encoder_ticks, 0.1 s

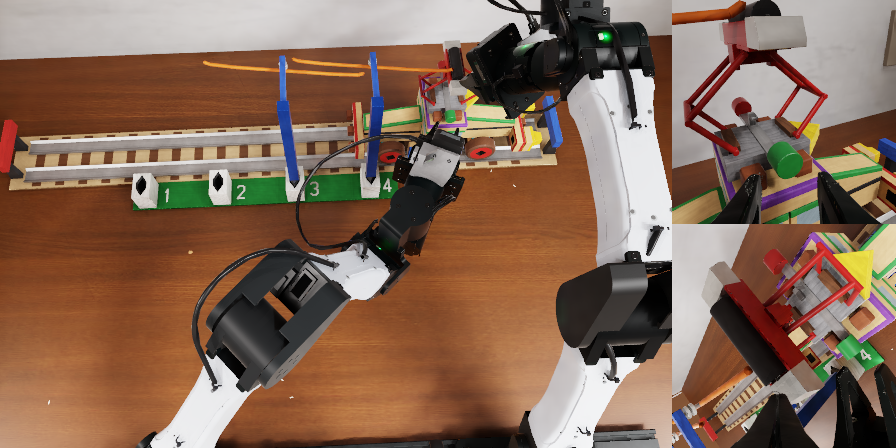R joints 1 117 122 -65 -23 57, 496 -180 257, 47 40 -79, -61 -49 -62, 0. L joints -48 135 78 60 -23 2, 467 -160 161, 91 -42 5, -42 -91 0, 29. Camera 29 22 899, 37 -1 -93, -4 -100 0
2057,3374,3441,1308,1785,2700,0,1507,3583,2931,2736,1789,2075,29

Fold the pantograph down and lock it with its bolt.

2063,3368,3434,1312,1796,2704,0,1507,3584,2931,2736,1789,2075,28
